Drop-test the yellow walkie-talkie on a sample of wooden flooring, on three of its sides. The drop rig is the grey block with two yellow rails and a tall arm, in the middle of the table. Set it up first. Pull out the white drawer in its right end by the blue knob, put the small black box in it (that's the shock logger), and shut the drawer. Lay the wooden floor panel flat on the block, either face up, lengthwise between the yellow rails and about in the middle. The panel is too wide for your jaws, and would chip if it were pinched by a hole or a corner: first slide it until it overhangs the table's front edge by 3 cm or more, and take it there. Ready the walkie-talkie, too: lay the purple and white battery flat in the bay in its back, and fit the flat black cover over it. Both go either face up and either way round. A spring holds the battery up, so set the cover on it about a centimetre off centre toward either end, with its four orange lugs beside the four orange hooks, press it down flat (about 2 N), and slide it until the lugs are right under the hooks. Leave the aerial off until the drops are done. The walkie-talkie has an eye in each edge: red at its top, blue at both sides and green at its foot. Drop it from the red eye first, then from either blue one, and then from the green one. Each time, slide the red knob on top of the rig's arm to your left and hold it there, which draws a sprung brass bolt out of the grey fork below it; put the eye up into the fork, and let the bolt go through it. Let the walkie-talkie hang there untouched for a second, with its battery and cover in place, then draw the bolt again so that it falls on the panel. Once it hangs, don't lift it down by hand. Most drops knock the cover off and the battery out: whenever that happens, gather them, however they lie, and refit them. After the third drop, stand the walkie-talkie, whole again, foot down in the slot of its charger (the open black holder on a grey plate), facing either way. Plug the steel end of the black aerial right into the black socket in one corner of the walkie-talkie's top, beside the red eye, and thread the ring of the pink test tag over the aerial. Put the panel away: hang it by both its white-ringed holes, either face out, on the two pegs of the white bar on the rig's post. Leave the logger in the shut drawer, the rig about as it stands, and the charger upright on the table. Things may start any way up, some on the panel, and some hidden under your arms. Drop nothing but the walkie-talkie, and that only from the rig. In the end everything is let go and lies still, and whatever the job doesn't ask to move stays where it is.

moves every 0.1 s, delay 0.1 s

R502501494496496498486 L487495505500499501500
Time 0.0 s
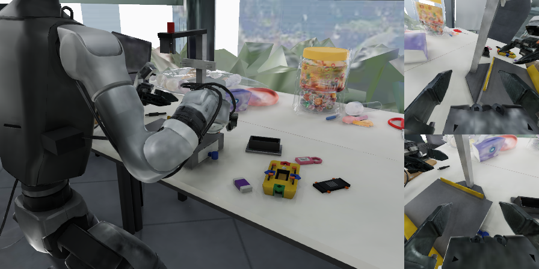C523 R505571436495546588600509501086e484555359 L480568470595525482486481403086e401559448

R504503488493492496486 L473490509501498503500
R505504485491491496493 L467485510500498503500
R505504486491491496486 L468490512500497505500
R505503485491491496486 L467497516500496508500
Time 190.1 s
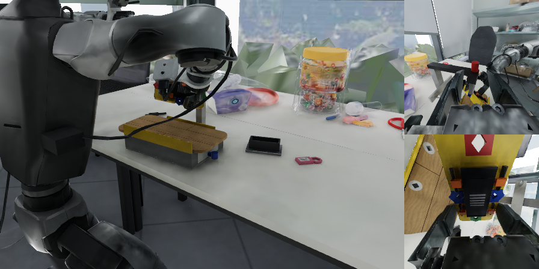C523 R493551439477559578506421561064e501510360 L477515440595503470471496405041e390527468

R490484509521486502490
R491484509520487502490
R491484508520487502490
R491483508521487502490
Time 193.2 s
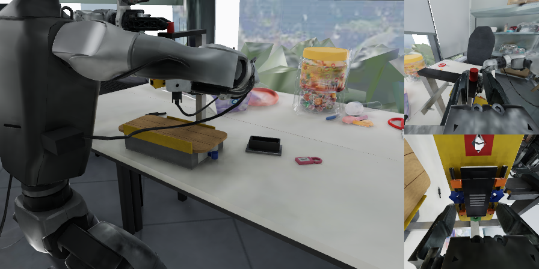C523 R486537447437496577502400497064e506523373 L483514437595503468468496405023e399528470

R498501499 L501501500501500500490
R499501499 L500500499501500500494
L500500499501500500495
L500500499500500500495
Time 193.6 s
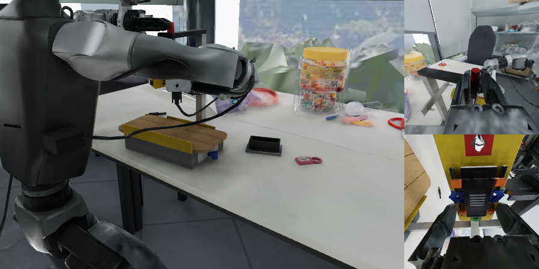C523 R485537446436497577502400497064e506523373 L483514438595503468469496405017e399528470

L500500499500501500495
L500500499500501500505
hold
L498500501
L495500502
L495500503
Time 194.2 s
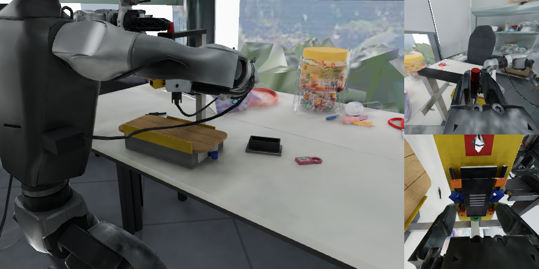C523 R485537446436497577502400497064e506523373 L483514438595503468468496405017e399528470

L494500504
L493500505
L494500505
L497500503
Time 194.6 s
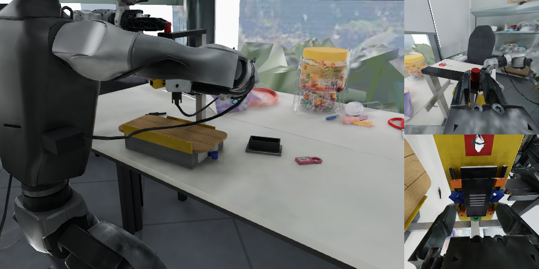C523 R485537446436497577502400497064e506523373 L481514439595503468468497405017e397528469

L499500502
L499500502
L499500502
L499500502
hold
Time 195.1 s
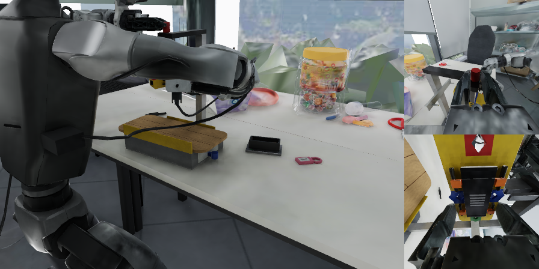C523 R485537446436497577502400497064e506523373 L481514439595503468468497405017e396527469

hold
hold
hold
R499496500
R498492499
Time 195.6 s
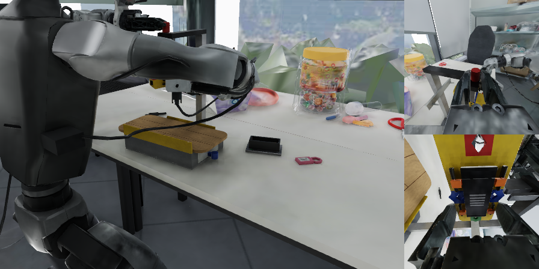C523 R485537446436497577502400497064e506523373 L481514439595503468468496405017e396527469

R498489499
R499488500
R500489500
R500490500
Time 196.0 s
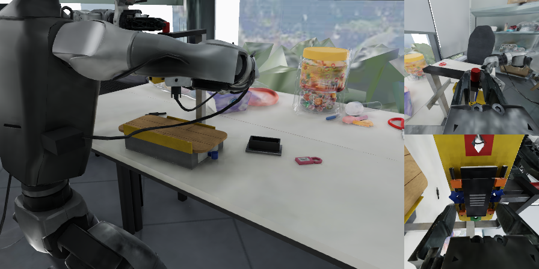C523 R485534446436497577501400497064e506522372 L481514439595503468468496405017e396527469

R500493500
R500497500
hold
hold
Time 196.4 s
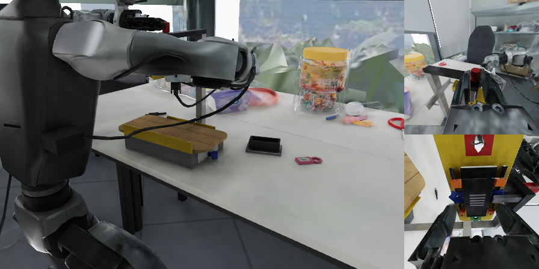C523 R485532446436497577502400497064e506521372 L481514439595503468468496405017e396527469

hold
L500500500500499500523
L500500500500499500523
L500500499501500500514
hold
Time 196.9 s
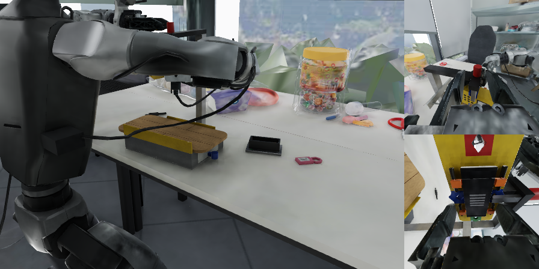C523 R485532446436497577502400497064e506521372 L481514440595504469469496405038e395527469

hold
hold
hold
hold
hold
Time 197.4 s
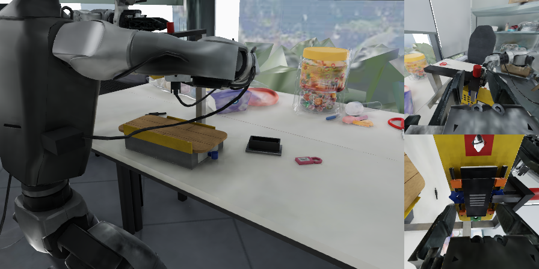C523 R485532446436497577502400497064e506521372 L481514440595504469469496405039e395527469

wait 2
R500500500500500499522
R500500500500500499522
R500500500500500500518
hold
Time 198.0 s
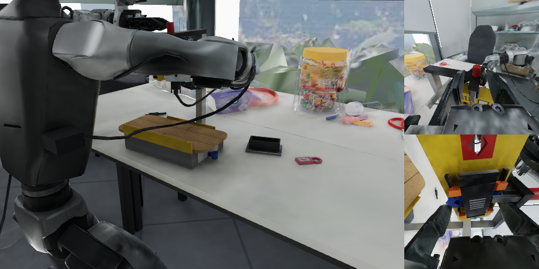C523 R485532446436497577502400498083e506521372 L481514439595504468469496405039e396527469

hold
hold
hold
R509499488
R518500476
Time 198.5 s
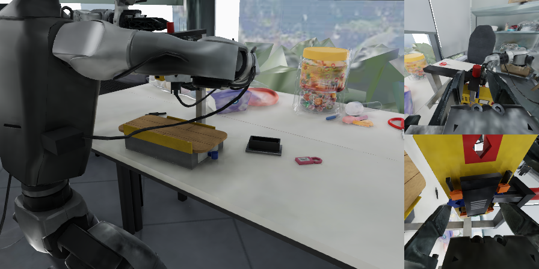C523 R485532446436497577502400497084e505520371 L481514439595504468469496405039e396527469

R517501477
R515506481495502501500
R515509483490504504500
R516510484485507508500
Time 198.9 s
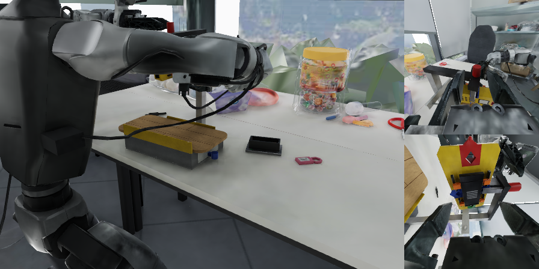C523 R491531439437495577504400497085e505519368 L481514439595504468468496405039e396527469

R514511487482508512500
R513510489481509513500
R512510490481510514500
R512510490481510514500
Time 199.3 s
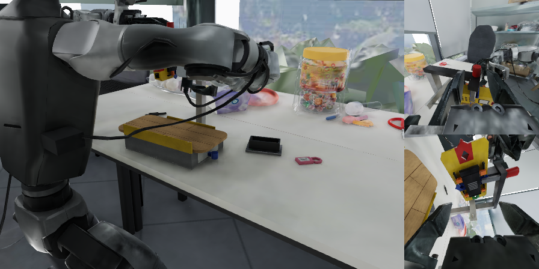C523 R496532435445503584516402514085e503515364 L481514439595504468469496405039e396527469

R511511490481509514500
R512511490481509514500 L503500498500500499492
R512512489481510514500 L507500496500499499492
R512512489480510514500 L509500496500498499486
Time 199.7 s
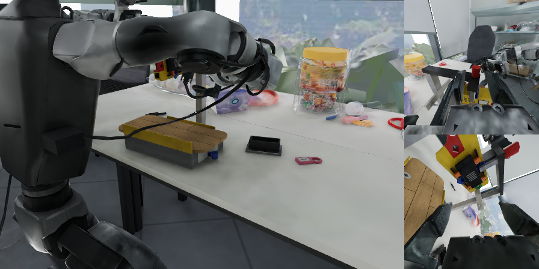C523 R501534432454513588533411530085e502512361 L481514438595503468468496405034e396528469

R511512489480510514500 L510501497500498500490
R511512489481510515500 L506503499500498501482
R511512488481509515500 L503502501500499501486
R510512488480509515500 L500502500500500501492
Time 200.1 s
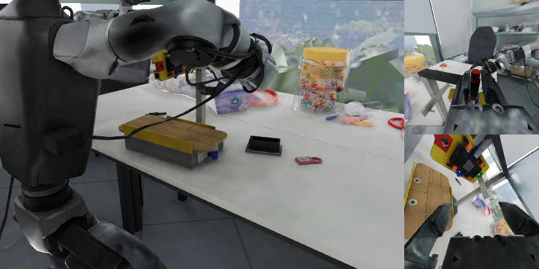C523 R505536430463525589551425542085e499508357 L484514438595502470470497405017e400529470

R511512488480509515500 L500502500500500501493
R510512488480509515500 L500502500500500501493
R510513488481509515500
R510511487481509514500 L497502502
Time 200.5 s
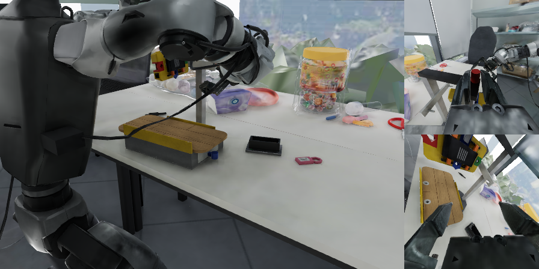C523 R510538427468538587567444549085e497506355 L484514438595502470470497405017e400528470

R510511487481509514500 L494502504
R510510487480509514500 L491502506
R510510487480509514500 L491502506
R506508490487506510500 L494502504
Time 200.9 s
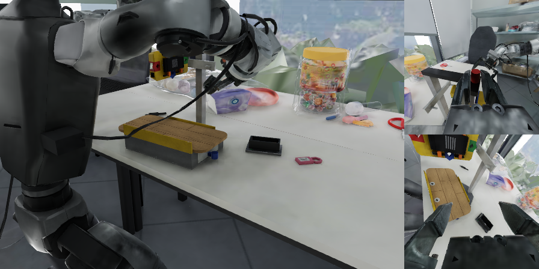C523 R513541424470550581579466550085e496505354 L482514439595502470470497405017e398528469

R506508490488506509500 L497502502
R507507490488505509500 L499502501
R508507490487506509500 L499502501
R507507490488506509500 L499502501
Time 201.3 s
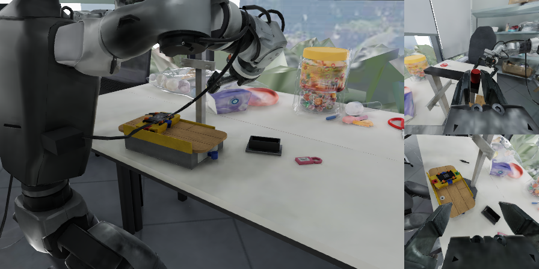C523 R516542421471558576586481548085e496505354 L481514439595502470470497405017e396528469

R506506490488505508500 L499502501
R506506491489505508500 L499502501
R506505492490504507500
R504505493493503504500
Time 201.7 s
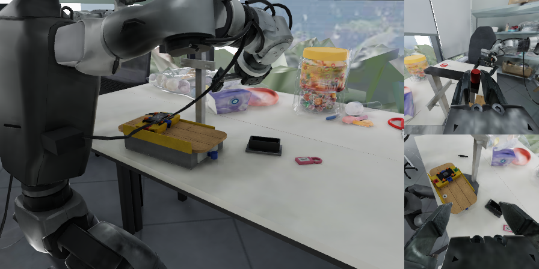C523 R518543420470564571590494543085e497505355 L481514439595502469469497405017e396528469

R502504494496501502500
R500503495
R500503495
R500503495
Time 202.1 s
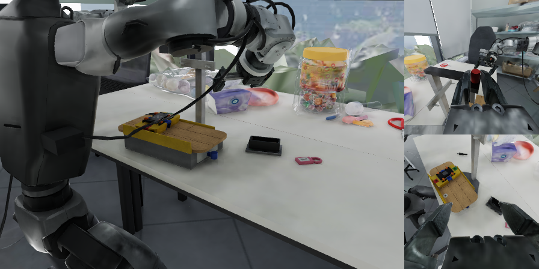C523 R519544419470565570591497541085e497505356 L481514439595502469469497405017e396528469

R500503495
R501503496 L500502501
R500502498
hold
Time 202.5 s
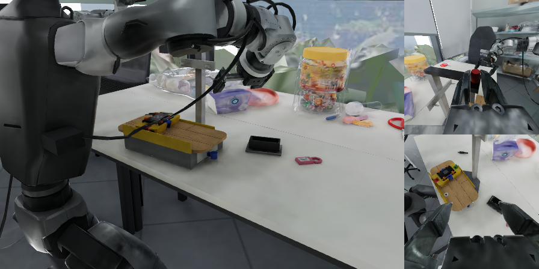C523 R519544418470566569591498542085e497505356 L481514439595502469469497405017e396528469

hold
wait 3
L500502501499500500526
L500502501499500500526
L500499501500499499516
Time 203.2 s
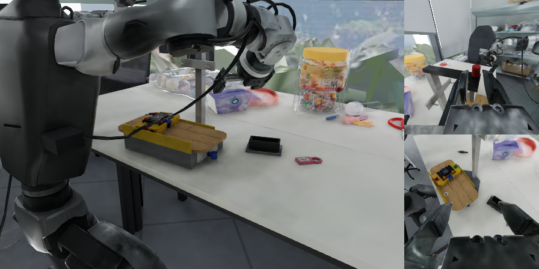C523 R519545418470566569591498542085e497505356 L481515439595503469469496405032e396528469

L501497501
L500497500
L500497500
hold
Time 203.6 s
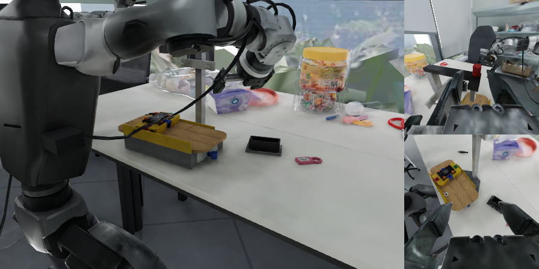C523 R519545418470566569591498542085e497505356 L481515439595503469469496405041e395528469

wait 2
L489500497502502501500
L478500495503504502500
L472499485507510502507
L474497475511515502507
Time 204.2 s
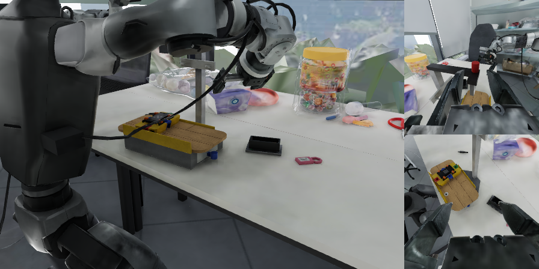C523 R519545418470566569591498542085e497505356 L476515439595505468468500405042e391526468

L476498471514517502508
L477501472514517503505
L479506475514517504507
L481509477514516504505
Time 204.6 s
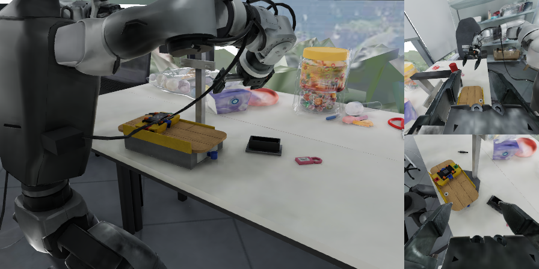C523 R519545418470566569591498542085e497505356 L467514429586514451449516415052e386520467

L485514480516515505507
L487518482517514506505
L489523485516513507507
L491527487516512508505
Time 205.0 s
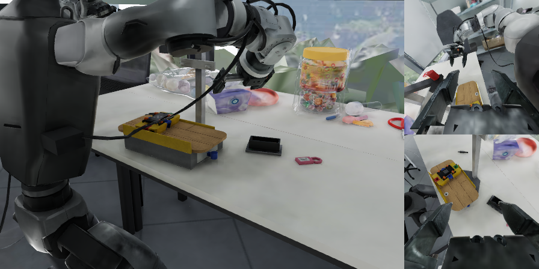C523 R519545418470566569591498542085e497505356 L462518421574529440433530432060e388517468

L492528490516512507507
L492529492516513507505
L493530496517511508506
L494529498518510508500
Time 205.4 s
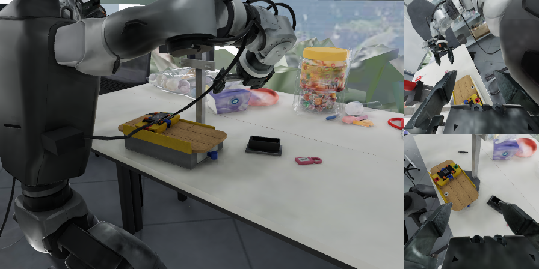C523 R519545418470566569591498542085e497505356 L458526417561546436421538452068e393517469

L494530501519509508506
L494531502518509508505
L495531505518508508506
L496531507519508508500
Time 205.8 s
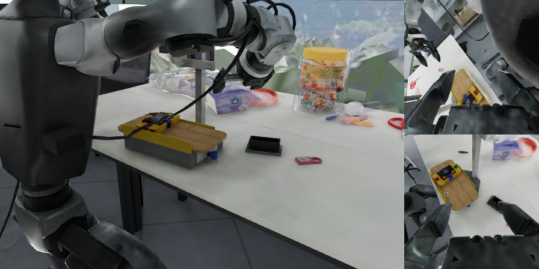C523 R519545418470566569591498542085e497505356 L456535416549564441413542473075e399515471

L497530510519508507505
L497529512519508507500
L498528515520507507500
L499526516521506506500
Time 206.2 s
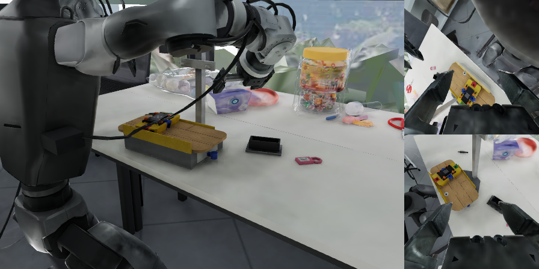C523 R519545418470566569591498542085e497505356 L454544419538580454409540493080e405513471

L500526518521505506500
L501525520521505506500
L503524522521505506500e514487496
L505523524521505506500e515486495
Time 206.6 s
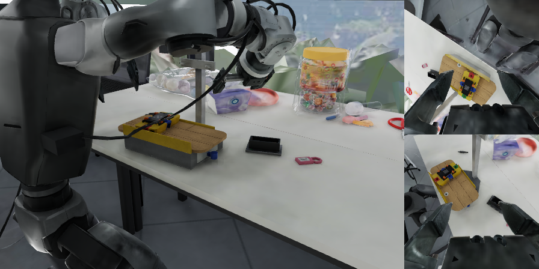C523 R519545418470566569591498542085e497505356 L455552426530592476407534514080e412509470

L507522526521505506505
L508522526521504506505
L512520528522503504500
L514519529523502503500
